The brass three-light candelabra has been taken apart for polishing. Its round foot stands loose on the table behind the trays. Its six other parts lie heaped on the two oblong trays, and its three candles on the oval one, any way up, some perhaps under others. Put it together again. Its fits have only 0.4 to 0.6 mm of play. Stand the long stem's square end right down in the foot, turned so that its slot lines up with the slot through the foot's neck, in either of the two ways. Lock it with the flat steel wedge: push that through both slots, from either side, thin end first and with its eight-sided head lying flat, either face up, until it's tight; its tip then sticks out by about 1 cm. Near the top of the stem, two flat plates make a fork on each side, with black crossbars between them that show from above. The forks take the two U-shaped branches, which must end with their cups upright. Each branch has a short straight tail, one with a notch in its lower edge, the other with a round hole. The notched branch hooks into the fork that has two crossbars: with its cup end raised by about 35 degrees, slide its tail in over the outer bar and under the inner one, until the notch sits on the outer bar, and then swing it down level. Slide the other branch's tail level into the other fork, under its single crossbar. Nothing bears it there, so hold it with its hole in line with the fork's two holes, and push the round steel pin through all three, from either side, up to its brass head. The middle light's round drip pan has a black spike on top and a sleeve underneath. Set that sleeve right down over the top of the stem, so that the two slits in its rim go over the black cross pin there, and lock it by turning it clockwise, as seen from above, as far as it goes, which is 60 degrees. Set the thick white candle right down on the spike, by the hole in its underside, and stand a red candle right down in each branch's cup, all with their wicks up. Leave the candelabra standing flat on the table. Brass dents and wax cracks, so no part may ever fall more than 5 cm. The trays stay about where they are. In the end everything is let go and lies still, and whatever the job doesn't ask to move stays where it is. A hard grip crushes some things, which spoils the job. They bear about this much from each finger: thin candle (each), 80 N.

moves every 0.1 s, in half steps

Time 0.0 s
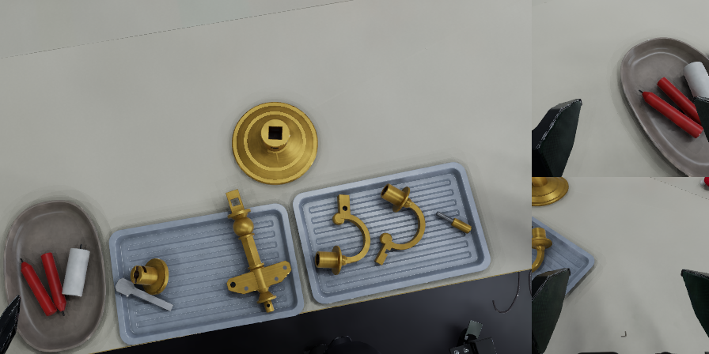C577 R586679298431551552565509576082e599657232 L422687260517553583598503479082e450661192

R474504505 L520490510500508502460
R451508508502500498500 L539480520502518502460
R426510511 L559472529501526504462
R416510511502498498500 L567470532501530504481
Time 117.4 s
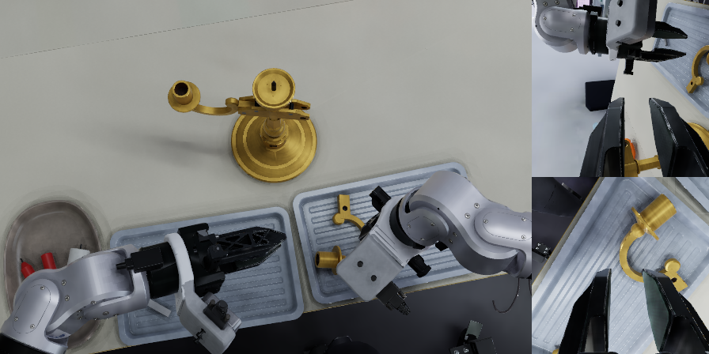C577 R534694272478597488429493570022e586645260 L507663270592530526478593471018e443648221

L498484489495504495500e500504498
L500484488495506493500e500504498
L500480490497506493500
L499482494499504494500
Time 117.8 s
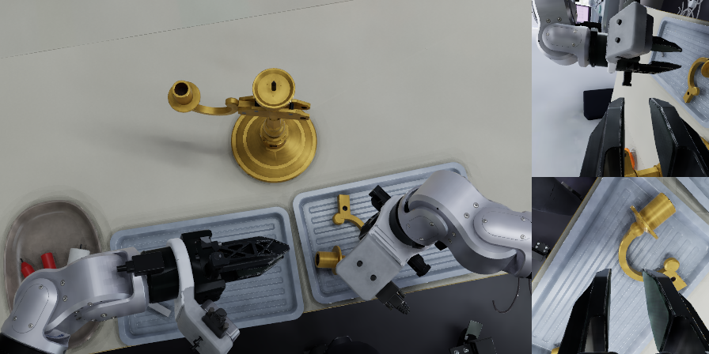C577 R534694272478597488429492570022e586644260 L508662267593530521476593471018e443649221

L498486502497498493500
L495488505497496493500
L494488507497496493500
L495488505497496493500
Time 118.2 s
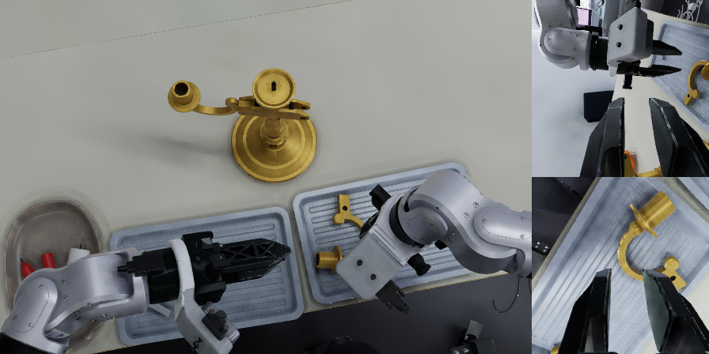C577 R534694273478597489429492570022e586644260 L508662267593530520476593471018e443648221

L495488505497496493500
L495490505
L497492505
L497496504
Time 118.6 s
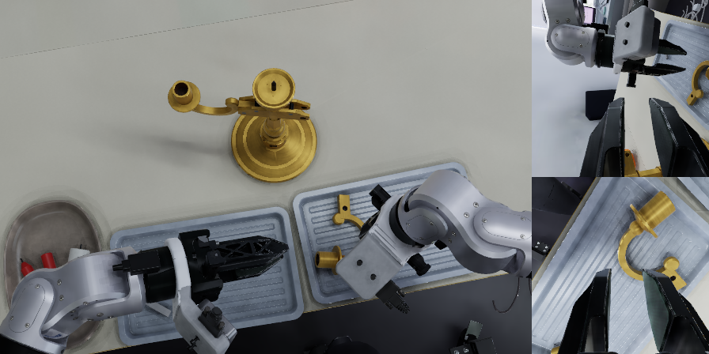C577 R534694273478597489429492570022e586644260 L507661267594528521479593470018e443648221

hold
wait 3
R502500500504492499500
R502502500507484497500
R504504501513474497500
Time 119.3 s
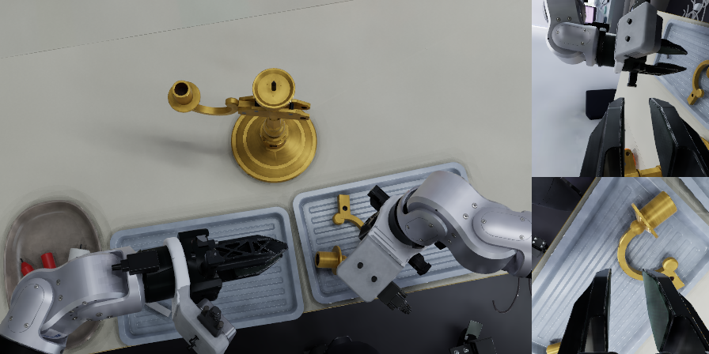C577 R534694273479597490427492568022e586644260 L507661267594528521479593470018e443648221

R505508503517468495500
R505510503519462496500
R504512503519460496500
R502518502517468497500
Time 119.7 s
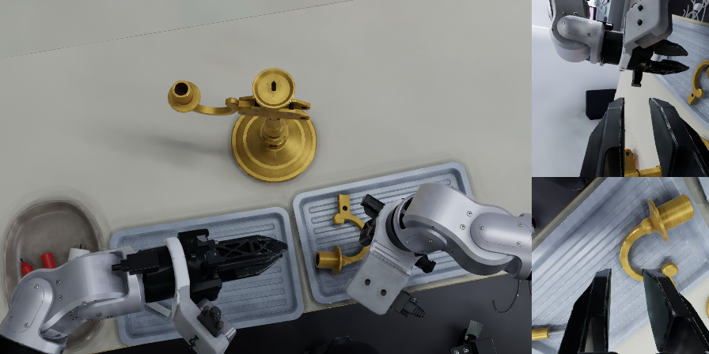C577 R535696273484599496413487548022e586644260 L507661267594528521479593470018e443648221

R500526502513476497500
R500530502509486498500
R498528500502492498500
R500524498
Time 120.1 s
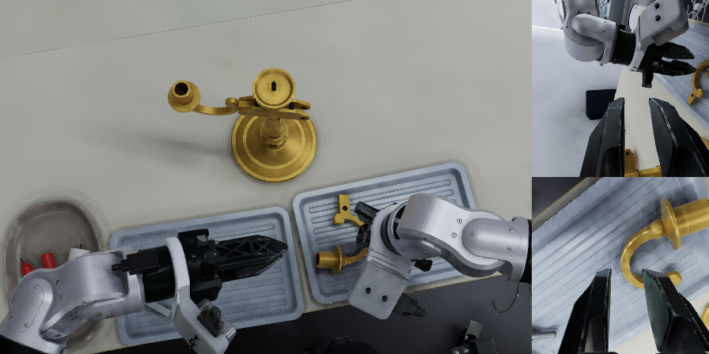C577 R535700274485599500409486540022e585646260 L507661267594528521479593470018e443648221

R498522498
R498516498
R498514498
R498516498
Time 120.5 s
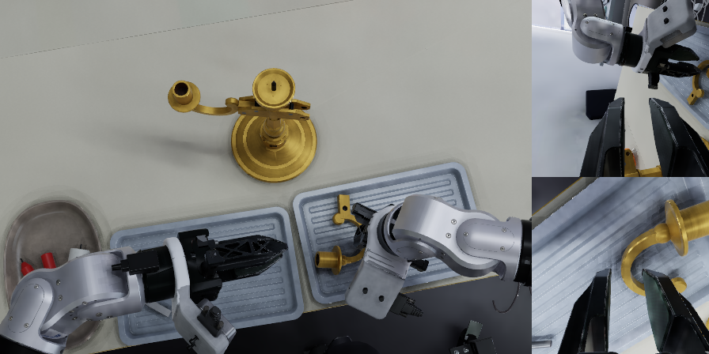C577 R534702274485599500409486540022e584647260 L507661267594528521479593470018e443648221

R499516496
R499512496
R501506496
R500504498500500500491
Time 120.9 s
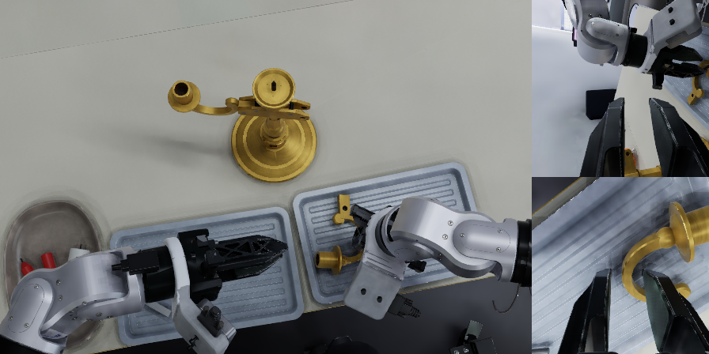C577 R534704274485599500409486540021e584648260 L507661267594528521479593470018e443648221

R500502498500500500491
R501502496500500500481
R499502496498500502485
R499502496498500502493
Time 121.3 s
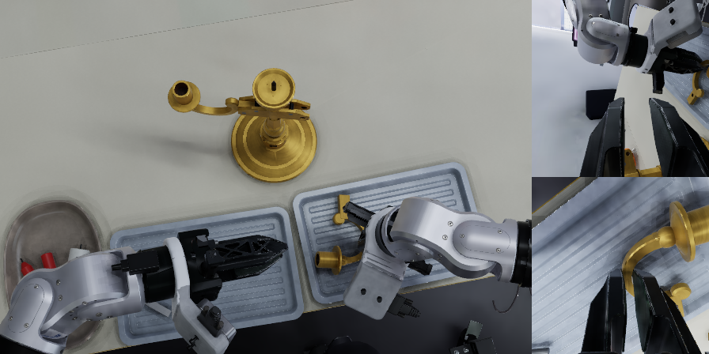C577 R534704274485599501409486540007e584648260 L507661267594528521479593470018e443648221

R499502496498500502493
R500502498500500500493
hold
hold
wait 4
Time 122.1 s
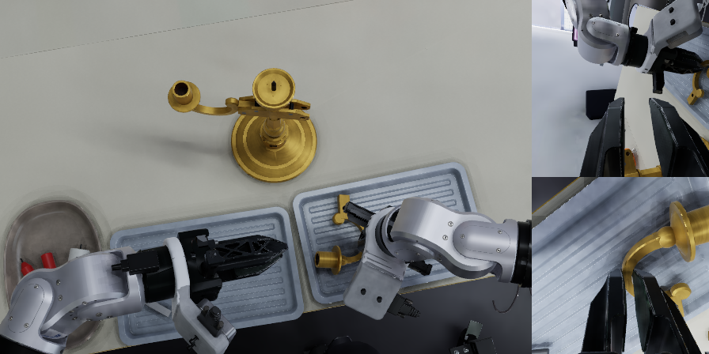C577 R534704274485599501409486540007e584648260 L507661267594528521479593470018e443648221

R500488498 L508502502497506504520
R500474498 L515504505495510505519
R500450500502496502493 L525506507491516506512
R492430509505494507493 L529512506488520508500
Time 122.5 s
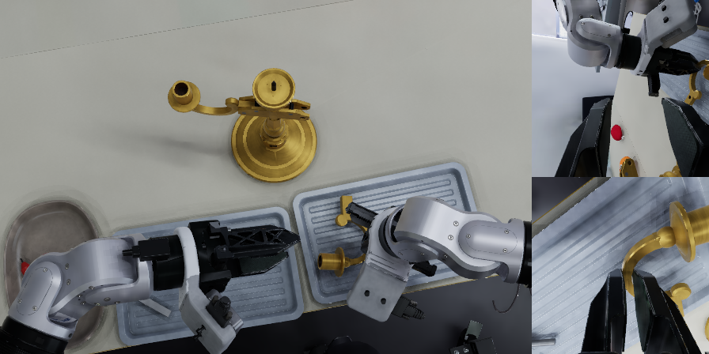C577 R535700274485599500409486539007e585646260 L510661269594531514475592469037e445649226

R489428512510484512493 L527512506488520508500
R485434511513476517493 L524512503488518508500
R485442513518470520493 L514508501491510506500
R480444516521466525493 L506504499495504503500
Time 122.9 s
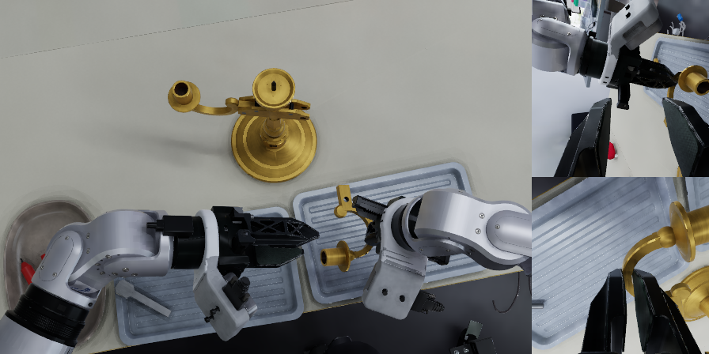C577 R534690275476597504406476526007e588641258 L514662269594534504469589467037e448650232

R478448518523464525493
R479448520523464525493
R481448523523466525493
R483448523523466525493
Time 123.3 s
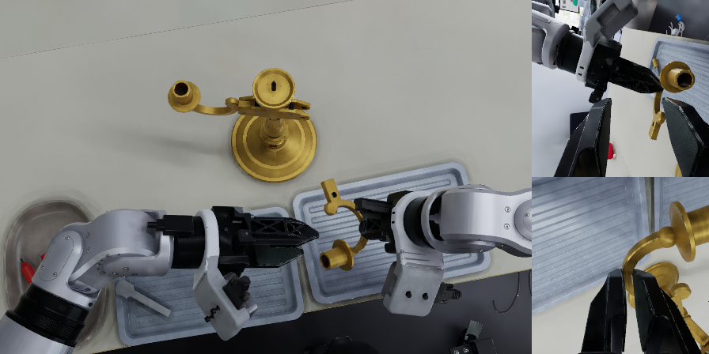C577 R531683277461592508408461503007e590638256 L514662269594535504469589466037e448650232

R483448523523466525493
R485450523522468523493
R490462518517478516493
R490466516516482513493
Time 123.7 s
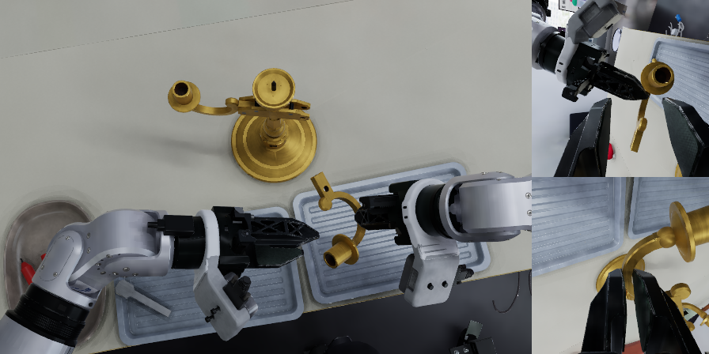C577 R529677279450586508414452483007e591636255 L514662269594535504468589466037e448650232

R490468516514486513493
R492468517514486513493
R492470517514488513493
R493476513510492510493
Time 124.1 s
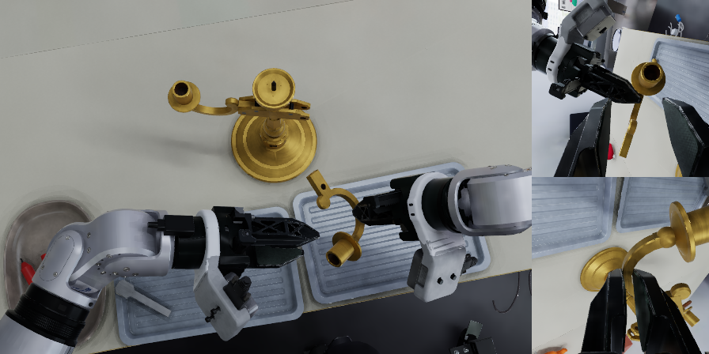C577 R528674280444582508419448473007e591636255 L514662269594535504468589467037e448650232

R495476513510492510493
R495474513508490510493
R493474515510490510493
R493478513509494508493
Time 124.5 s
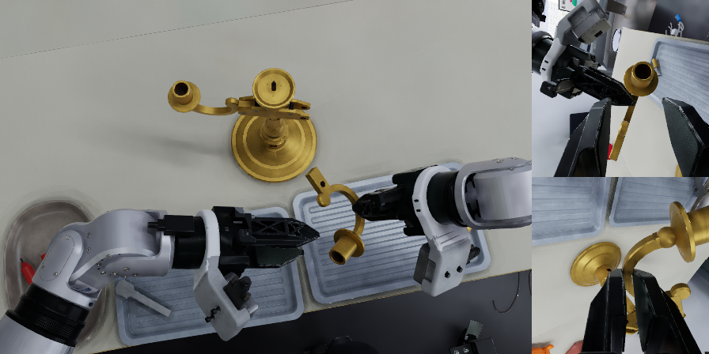C577 R527672281440580508423446466007e591636255 L514662269594535504468589467037e448650232

R494482509507498506493
R496486507
R496486507
R496486507
